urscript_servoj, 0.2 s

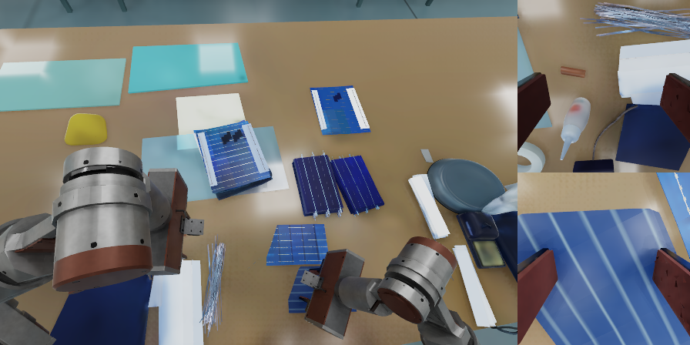R joints 119 -98 -123 -92 16 109 -21, 324 -39 18, 9 18 -98, 88 -47 0, 62. L joints -129 -76 148 -117 -47 119 13, 420 249 168, 1 -1 -100, -100 0 -1, 71. Camera 311 125 676, 44 -6 -89, -4 -100 5
servoj([2.0832, -1.7053, -2.1536, -1.5999, 0.2838, 1.9026, -0.3671]) # right
rq_move(66) # right
servoj([-2.2545, -1.3289, 2.5861, -2.0480, -0.8126, 2.0823, 0.2296]) # left
rq_move(40) # left

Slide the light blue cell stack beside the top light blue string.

servoj([2.0843, -1.7054, -2.1550, -1.5987, 0.2845, 1.9019, -0.3636]) # right
rq_move(43) # left
